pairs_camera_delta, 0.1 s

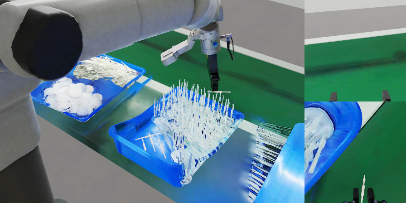R 198 -52 1047, 19 74 64, -3 -65 76, 13. L -170 -255 1180, 67 -16 72, 70 45 -55, 70. Camera 634, 1 -79 -62

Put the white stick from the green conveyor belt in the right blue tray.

R: position x=+0 y=+0 z=+2 rotation rx=+0.2 ry=-0.1 rz=-0.1 grip=+1
